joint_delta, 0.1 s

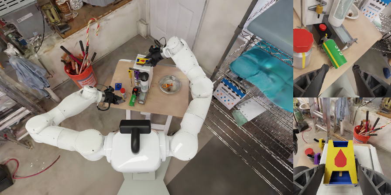R joints 11 -65 -16 -50 69 17 64, 584 -18 291, 11 73 -67, 99 -14 0, 46. L joints 10 -12 14 -111 -86 33 -24, 373 138 119, 19 -72 -67, -70 -58 43, 46. Camera -152 -43 1199, 45 0 -89, 2 -100 0

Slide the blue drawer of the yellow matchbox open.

R533600501369490491474454 L456441492458677510468494
